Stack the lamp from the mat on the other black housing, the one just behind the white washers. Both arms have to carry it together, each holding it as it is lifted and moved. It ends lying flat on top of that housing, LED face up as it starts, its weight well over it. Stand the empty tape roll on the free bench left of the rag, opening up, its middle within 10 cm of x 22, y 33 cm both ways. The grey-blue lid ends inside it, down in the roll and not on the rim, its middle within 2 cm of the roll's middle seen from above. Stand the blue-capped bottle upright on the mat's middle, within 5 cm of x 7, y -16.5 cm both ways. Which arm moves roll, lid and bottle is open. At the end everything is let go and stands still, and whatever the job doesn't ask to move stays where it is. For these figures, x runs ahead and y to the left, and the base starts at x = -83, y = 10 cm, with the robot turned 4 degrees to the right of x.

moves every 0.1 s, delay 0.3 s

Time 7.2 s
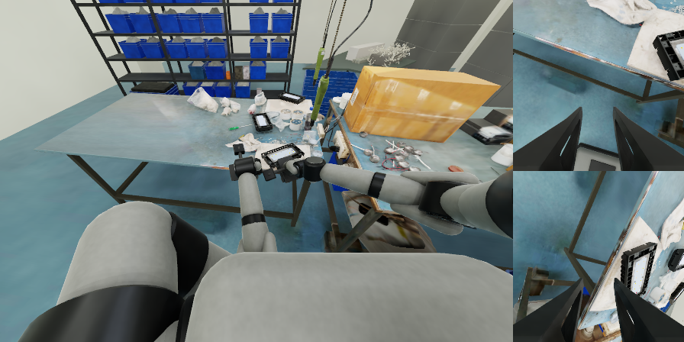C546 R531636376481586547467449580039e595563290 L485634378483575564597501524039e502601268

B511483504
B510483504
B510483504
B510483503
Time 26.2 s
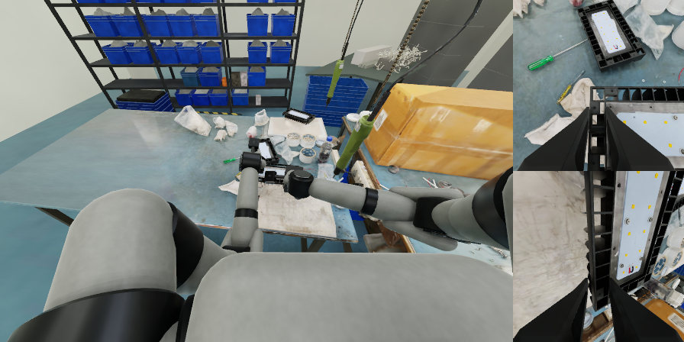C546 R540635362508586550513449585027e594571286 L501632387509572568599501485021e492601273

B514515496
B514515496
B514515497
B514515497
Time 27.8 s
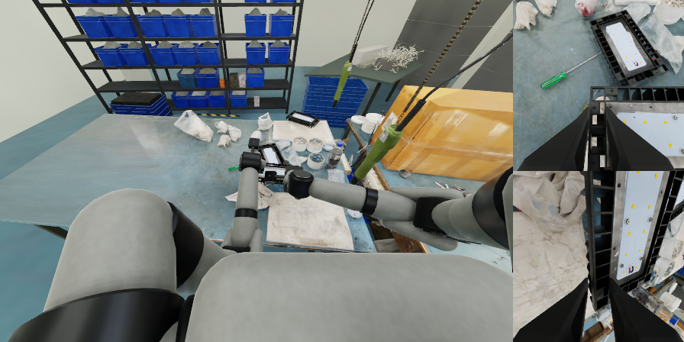C546 R540635362508586550513449585027e594571286 L501632387509572568599501485021e492601273

B514515496
B514515496
B514514497
B514514497
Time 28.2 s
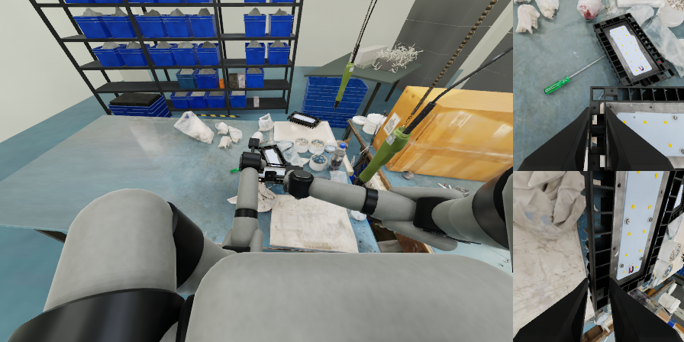C546 R540635362508586550513449585027e594571286 L501632387509572568599501485021e492601273

B514514497
B514515496
B514515496
B514515497
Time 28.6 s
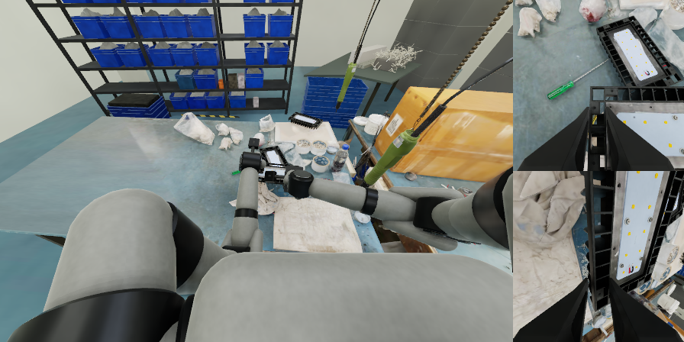C546 R540635362508586550513449585027e594571286 L501632387509572568599501485021e492601273

B514515497
B513514497
B513514496
B513514496
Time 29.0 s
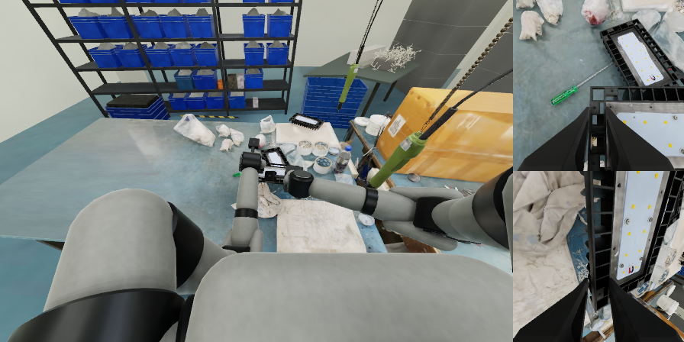C546 R540635362508586550513449585027e594571286 L501632387509572568599501485021e492601273

B514515497
B514515497
B514515497
B514515497
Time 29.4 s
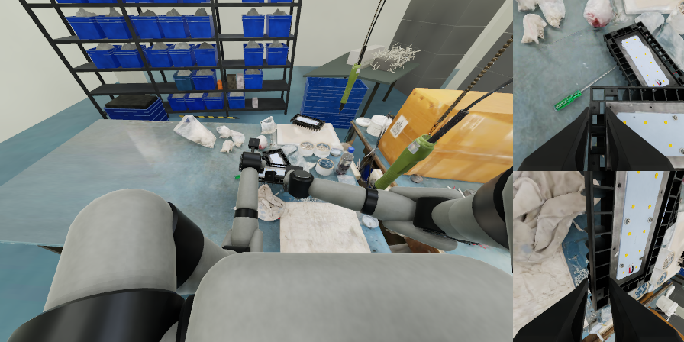C546 R540635362508586550513449585027e594571286 L501632387509572568599501485021e492601273

B514515496
B514514496
B514514497
B514514497
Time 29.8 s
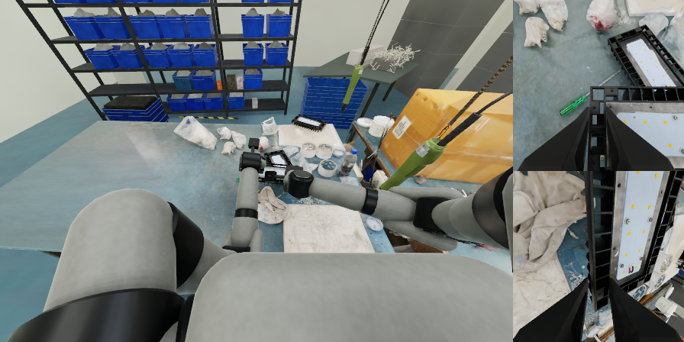C546 R540635362508586550513449585027e594571286 L501632387509572568599501485021e492601273

B514515497
B514515496
B514515496
B513515497
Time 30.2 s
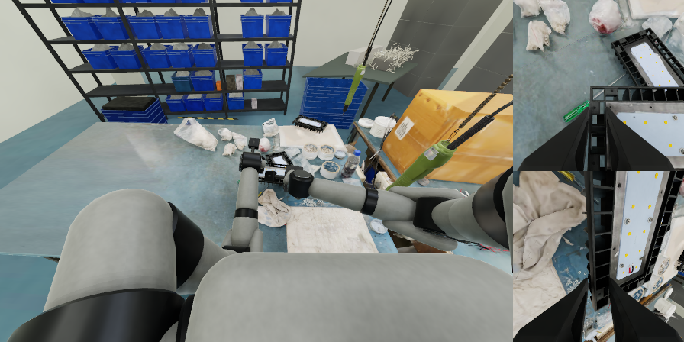C546 R540635362508586550513449585027e594571286 L501632387509572568599501485021e492601273

B513515497
B513515497
B514514496
B514514496
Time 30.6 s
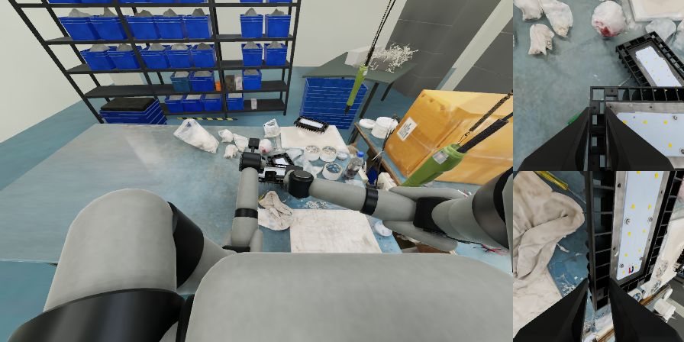C546 R540635362508586550513449585027e594571286 L501632387509572568599501485021e492601273

B514514497
B514515497
B514515497
B514515497
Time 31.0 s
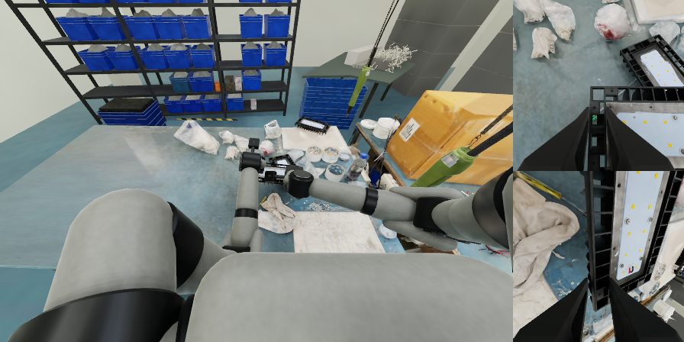C546 R540635362508586550513449585027e594571286 L501632387509572568599501485021e492601273

B510511497
B507507498
B503504499
hold
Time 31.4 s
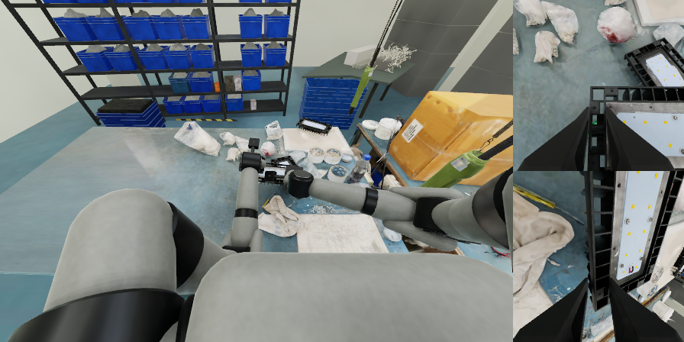C546 R540635362508586550513449585027e594571286 L501632387509572568599501485021e492601273

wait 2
R505501504 L505501504
R509502507 L509501507
R521503515 L521502516
R529504521500501500490 L529503523500501500490
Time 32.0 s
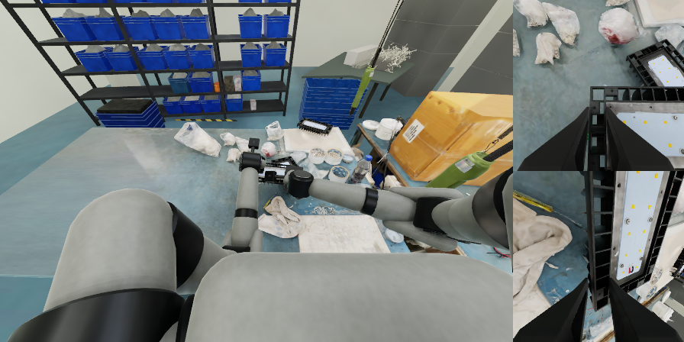C546 R540636362508586550513450585027e594571286 L501632387509573568599501485021e492600273

R535505525 L535504527
R534506525 L534504527
R531509522500501500490 L531506523
R527510519 L528508521
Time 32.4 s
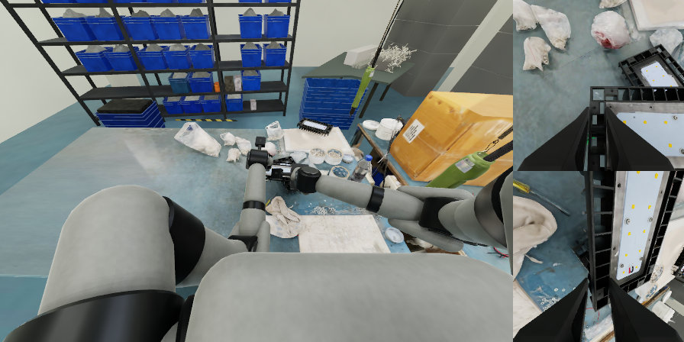C546 R548637368508586550513450585027e596570285 L509634393509573568599501485021e497596279

R519511514 L520508515500501500490e501479521
R513510510 L515505511e497483517
R506508506 L506505507
R504510501 L504508502
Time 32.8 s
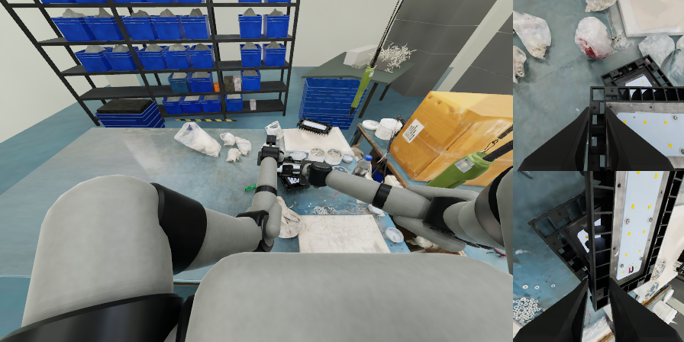C546 R560641376509587549514450586027e598570284 L521638401510573568599501484021e502587288

R502509498 L502505500
R501508497 L501505498
R501507496 L501505498
R501507496 L501505498
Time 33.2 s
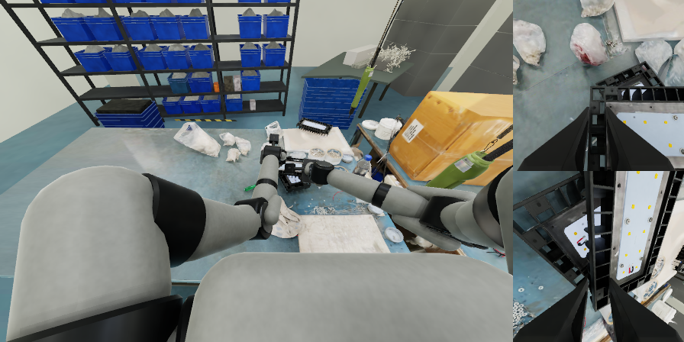C546 R562642379509586551514448585027e597570285 L523639405510572569599501484021e501582292

R501506497499501501514 L501505497499501501518
R501506497499501501512 L500505497499501501518
R502506497499501500510 L501504498499500500515
R508507495 L499502499e495500501
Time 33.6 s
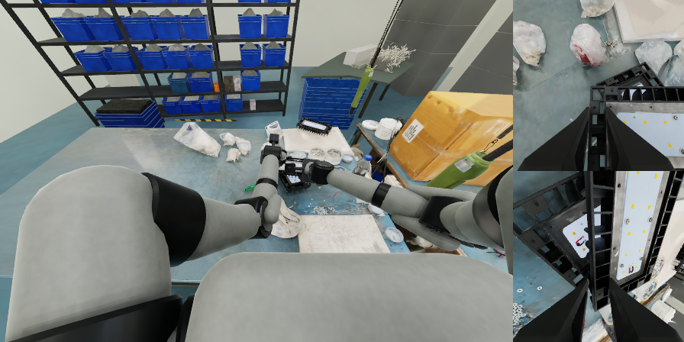C546 R562642379509585551514448584027e597570285 L523639405510571569599501484022e501582293

R507506495 Le494501501
R506504497 L496501500
R505503498 L495501500
R504502498 L496500501
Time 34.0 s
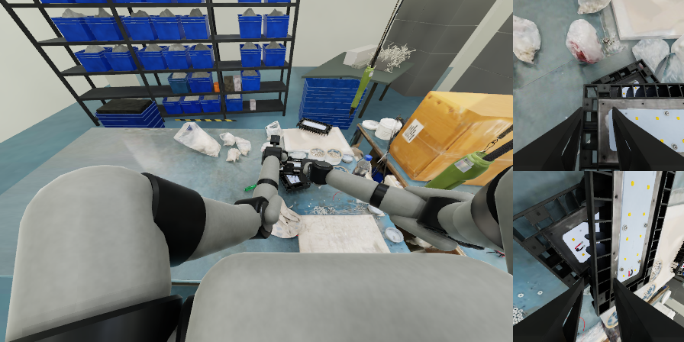C546 R560642380507585552514448584037e597571285 L525640404512572568599499483037e501582293

R503501499 L497500500
R502501499
hold
hold
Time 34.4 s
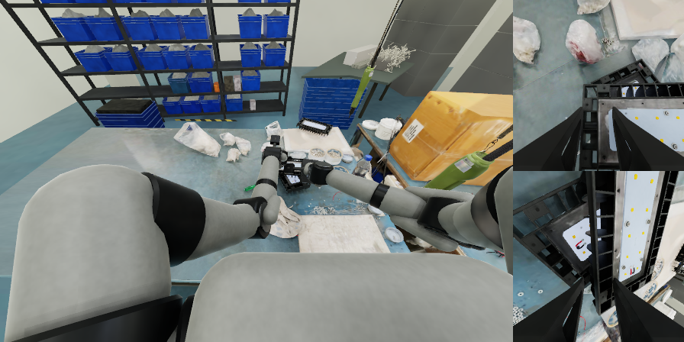C546 R561642380508585552514448584037e597571285 L524640404511572568599500483037e500582293

hold
R501494498500501501500 L499492499
R501487496501502502500 L496485497
R500482493506506506500 L488477495
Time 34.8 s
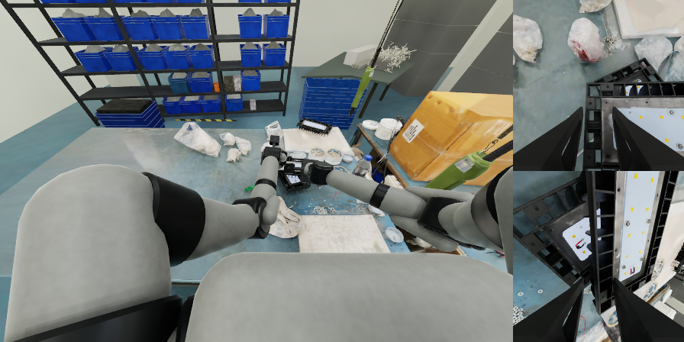C546 R561642379508585552514448584037e597571284 L524640404511572568599501484037e500582292

R498480491509511510500 L480478489500498500500
R502488489511515514500 L467483484500497500500
R502495488512515517500 L462486481501497499500
R502502486511515519500 L455491479501496499500
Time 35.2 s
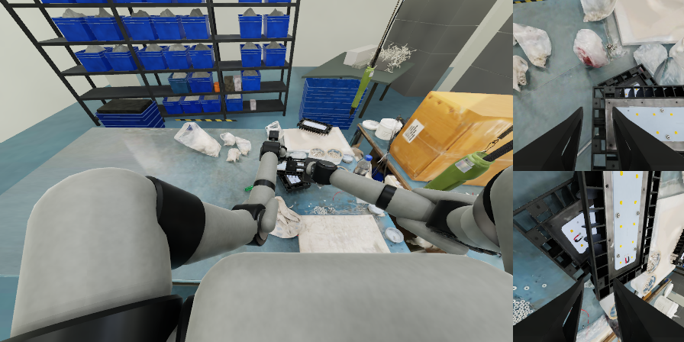C546 R563637377508583555523445580037e600572281 L521632403510572569599502484037e499586290

R501506484510514520500 L453495478500496500500
R500505487510513521509 L453498478500496500500
R497504488511513523509 L452499479501496499500
R497504487511511524513 L449500479501495499500
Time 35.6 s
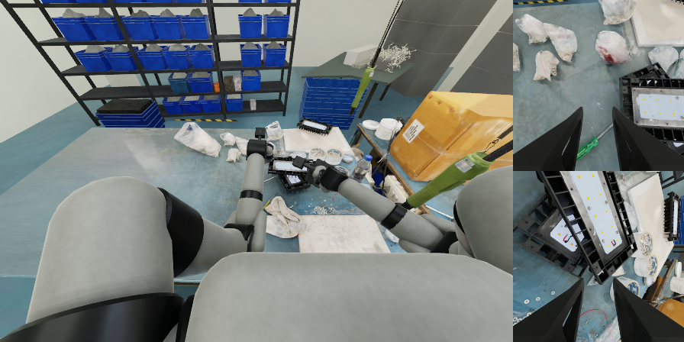C546 R566634374504574567553442562037e601584269 L505625396506571570599502490037e492595282

R499505485510510525508 L447502478500495500500
R502507482508508525511 L450500478500496500500
R503505481509506524507 L450499478500496500500
R505506476508502523511 L449500478501495500500
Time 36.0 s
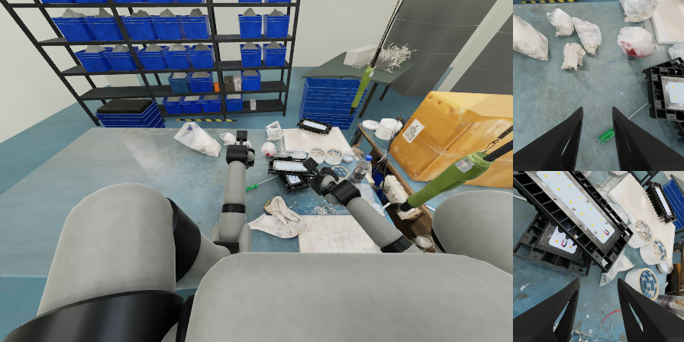C546 R568635369495563577578454543051e596596252 L486624388503570572600501495038e484601274

R507508471507499523507 L450500478501495500500
R510510466506495521511 L451501478501496500500
R511511462505492519507 L451499479501496500500
R513514456504488515511 L451499478501495500500
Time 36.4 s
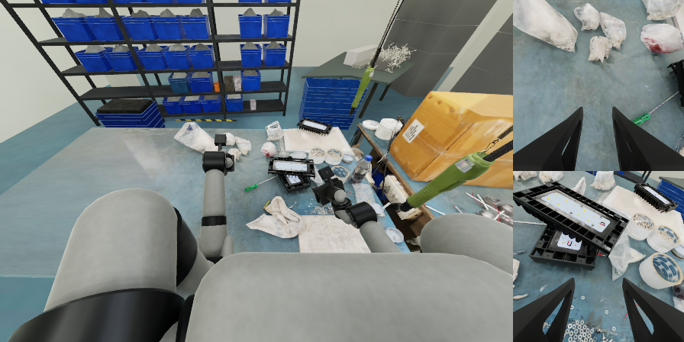C546 R571638361482550584592478533063e590602235 L466623380498569572600501502038e476604267

R516516453504485511507 L452499478501495500500
R517516450504483507510 L452499478500496500500
R518514450505483504506 L452499478501496500500
R522512451504484503500 L452497478501496500500
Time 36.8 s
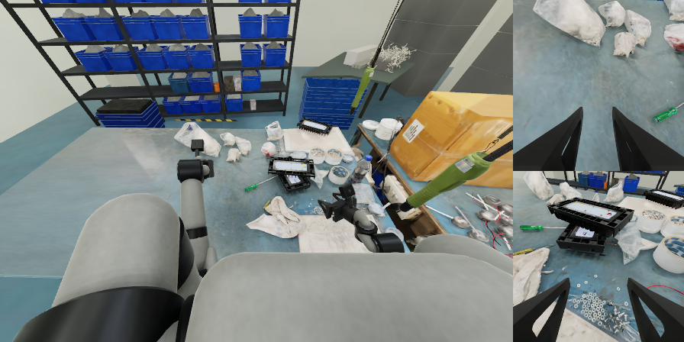C546 R576642345459537583589497545076e590601220 L447622372493568573600501508038e469606261

R526511451503485502500 L454499479501496500500
R534506455501488500500 L465498485
R538503458499490499500 L476499489501499500500
R545498465496495495500 L490500495
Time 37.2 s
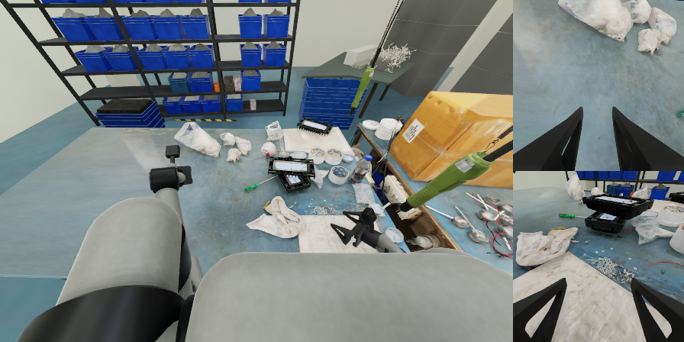C546 R584648325438530573576500565083e593596211 L427622363489568572599501515038e463607256

R550495470494499493500 L495501497
R552491478492503491500e496496490
R553492483490506490500e492501493
R552490492490507490500
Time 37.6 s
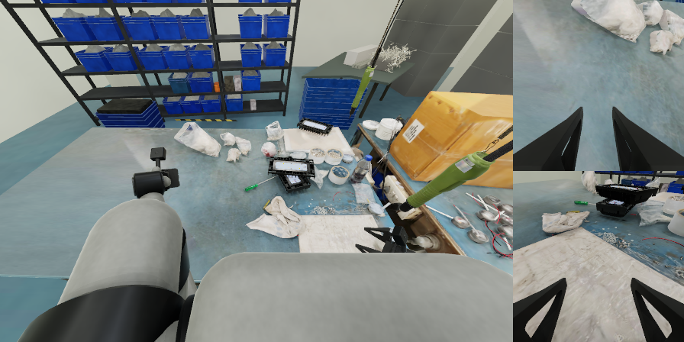C546 R602649309433535565569500572083e597591208 L419621359487567573599501517038e460606253

R551491496489506490500
R551493504488504488500e510501517
R550495510488503488500e511504525
R535494516493502492500
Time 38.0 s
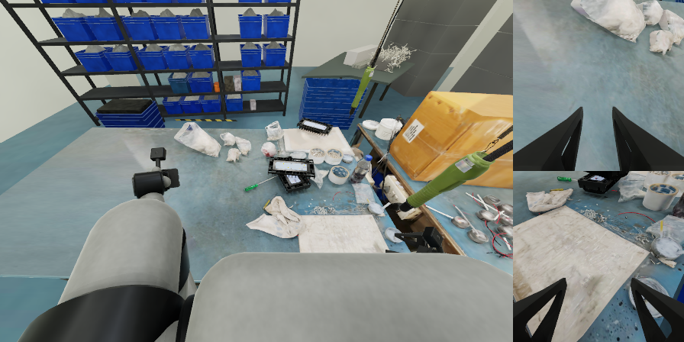C546 R624646303444553564575500566083e598589206 L419621359487567573599501516038e460606253

R523494516496500494500
R510496509498499497500
R503498505e498505507 Le495499498
R498500502e495507504 Le495499498
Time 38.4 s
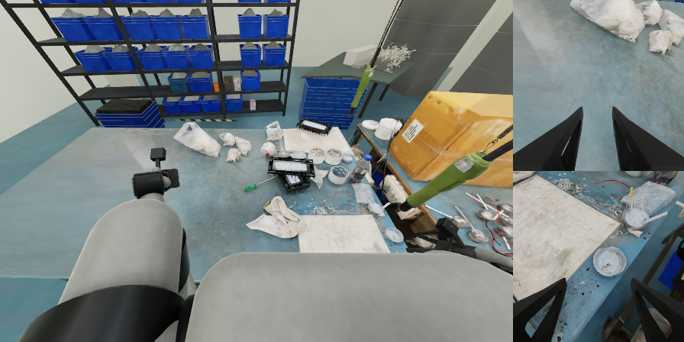C546 R641646305455570556578500562083e602588212 L419622359487567573599501516038e460607253

R498499502 L497500499
R499498502 L498500500
R499499502
R499499502
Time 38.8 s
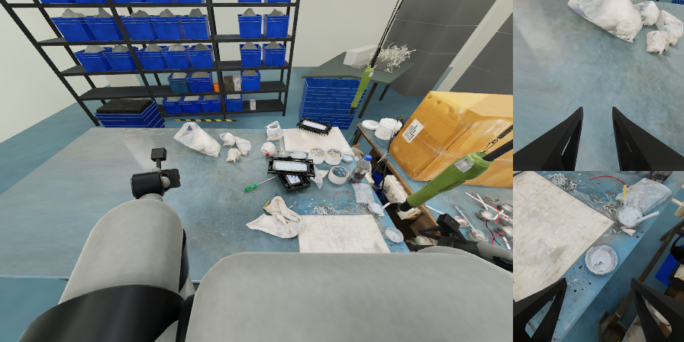C546 R643646306456572554578500563083e603589215 L420622360489567573599499516038e459606253

hold
hold
hold
hold
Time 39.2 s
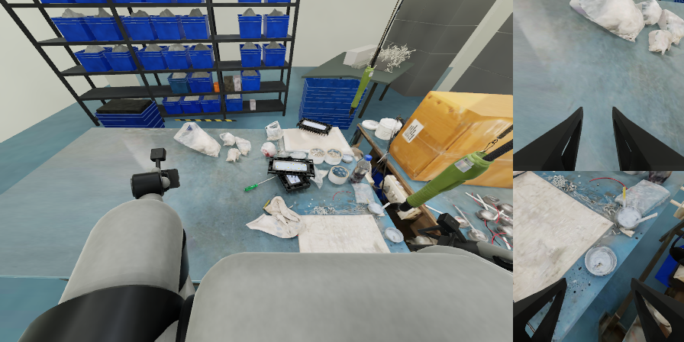C546 R643645306456571555578500563083e603589215 L419622359488567573599500516038e459606253

hold
R496504505
R493507510
R488515518
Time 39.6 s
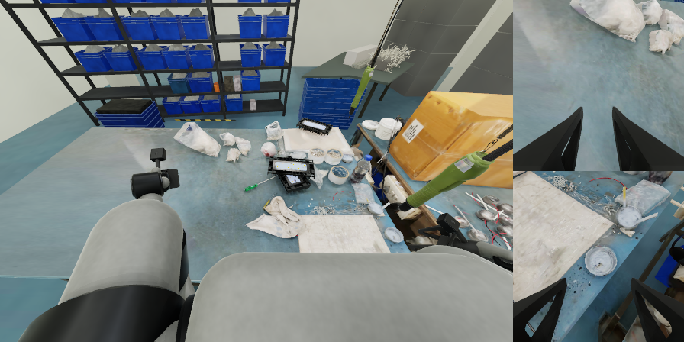C546 R643645306456571555578500563083e603589215 L419622359488567573599500516038e459606253

R487519524e495511516
R488521521e494512517
R492519517
R496515510
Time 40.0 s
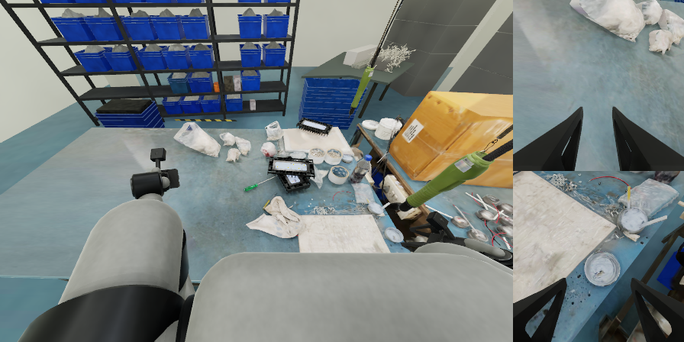C546 R639650311455572554577500564083e603590218 L419622359488567573599500516038e459606253

R498510507
R502504503502501500468
R501502502501501500468
R501501501501501500480
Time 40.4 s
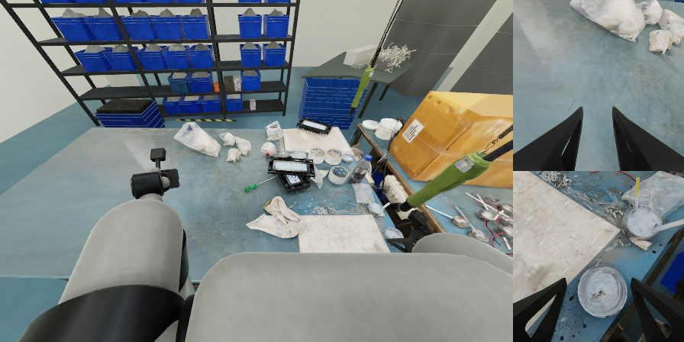C546 R635657316455571554577501563083e602593223 L419622359488567573599500516038e459606253

R500501501501501500493
R500501501500501500493
R500501501500501500493
hold
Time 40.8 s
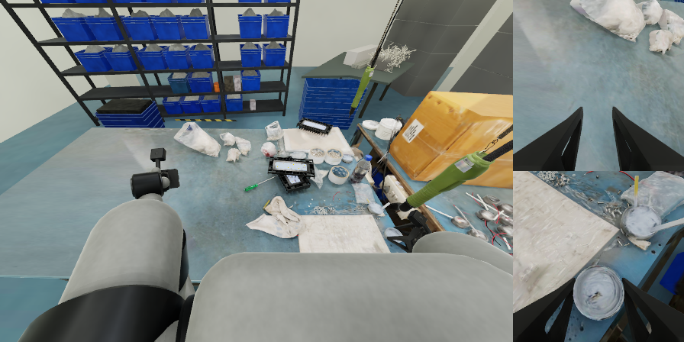C546 R635658317455571555577500563059e602593224 L419622359488567573599500516038e459606253

hold
hold
hold
R501494497
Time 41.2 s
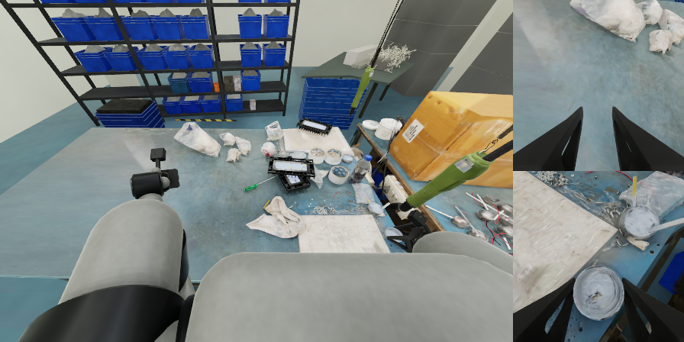C546 R636658317456571555578500563059e601594224 L419622359488567573599500516038e459606253

R502486495
R500474486501497500490
R500470475500495500490
R491479461499492500490
R484489453499490500490
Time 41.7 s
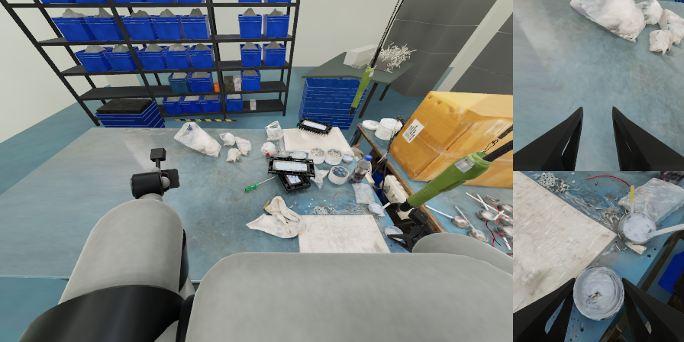C546 R635654317455570556578499563059e601593221 L419622359488567573599500516038e459606253

R475499454500487501490e479503473
R470504460500487502490e478505478
R463506479500487501490
R460506493500487499490
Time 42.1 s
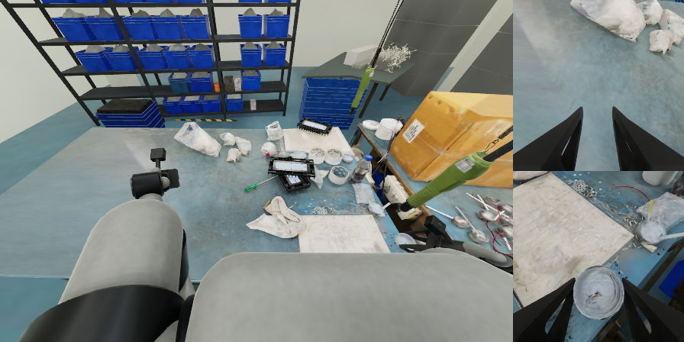C546 R631646303449570550570499572059e598591211 L419622359488567573599500516038e459606253

R450505506500488499490
R442503514500491500490
R441502517500494500490e484509497
R441502517500495500490e483511499
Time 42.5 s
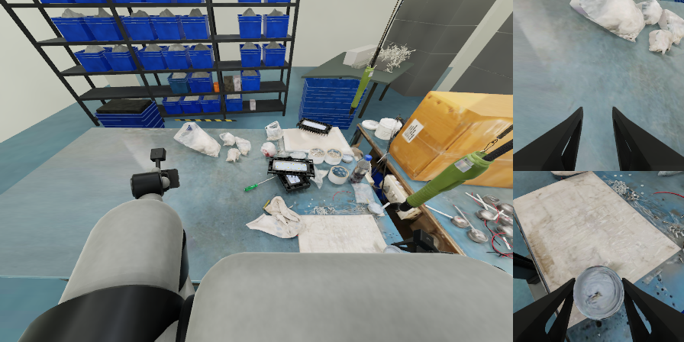C546 R615649296440569541556499583059e592593205 L419622359488567573599500516038e459606253

R442497521500496500490
R444494524501495500490
R447490527501493499490
R449487529501491499490
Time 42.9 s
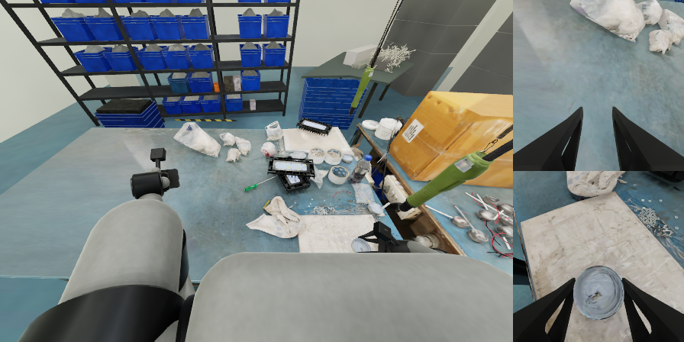C546 R590650303436569534547501588059e587595205 L419622359488567573599500516038e459606253

R452482531501489498490
R455481533501488498490
R458479534502487498490
R461476535502486498490
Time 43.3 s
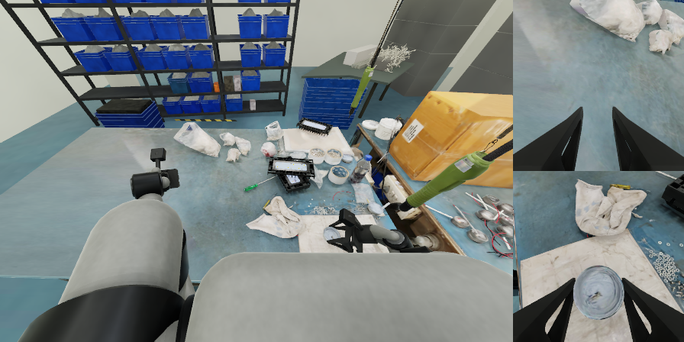C546 R567647313432568527538502592059e589598210 L419622359488567573599500516038e459606253

R463475536502485498490
R464475536501484498490
R462477535501485498490
R460477535502486498490
